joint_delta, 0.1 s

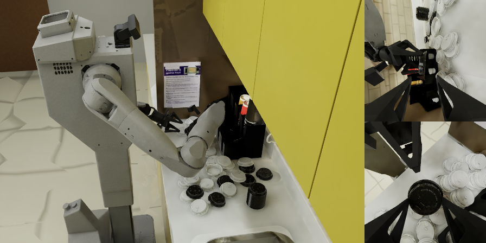R joints -55 -32 76 98 -6 -15 83, 421 51 149, -46 35 -82, 69 72 -8, 72. L joints -43 8 -8 -133 -90 -16 14, 348 92 154, 86 -45 -26, -23 12 -97, 55. Camera 126 -1529 1305, 12 82 -56, 99 -15 0

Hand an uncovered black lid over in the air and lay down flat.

R500499499500498501500496 L511496495506497502505496
